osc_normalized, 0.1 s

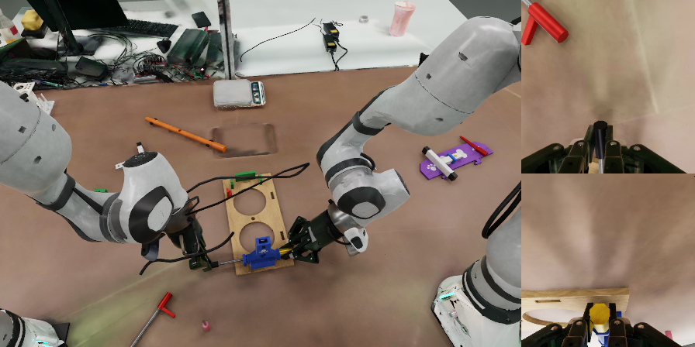R 176 -100 25, -6 70 -72, -100 -7 1, 19. L 159 109 35, -23 -25 -94, 96 10 -26, 15. Camera -202 3 857, 62 -6 -79, -10 -99 0

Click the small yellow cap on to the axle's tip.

[0.000, 0.000, 0.000, -0.001, -0.004, 0.003, 0.99, 0.001, -0.018, 0.000, 0.000, 0.000, 0.000, 1.00]
